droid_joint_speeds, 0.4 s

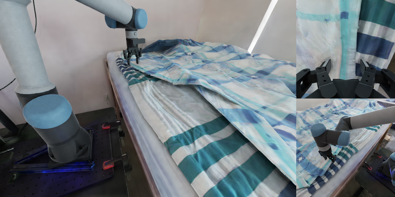R joints -148 -81 99 -108 -90 102, 401 -387 229, 0 0 -100, -34 94 0, 59. Camera -380 -212 466, 77 -29 -57, -34 -94 1

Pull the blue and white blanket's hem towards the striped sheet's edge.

[0.00, 0.00, 0.02, -0.02, 0.00, 0.00, 0.31]
